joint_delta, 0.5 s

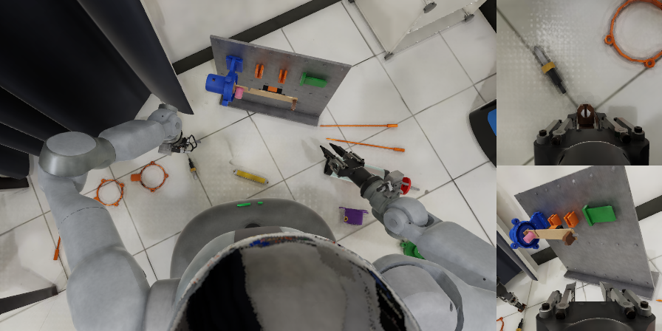R joints -116 21 33 122 72 8 0, 343 -233 321, 75 46 -48, 28 -87 -40, 36. L joints -1 -57 89 -60 64 -35 20, 438 263 31, 0 2 -100, 23 97 1, 26. Camera 123 19 1268, 18 -1 -98, -6 -100 0

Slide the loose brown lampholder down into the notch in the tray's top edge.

R500500500500500500500502 L523480395392176727800474
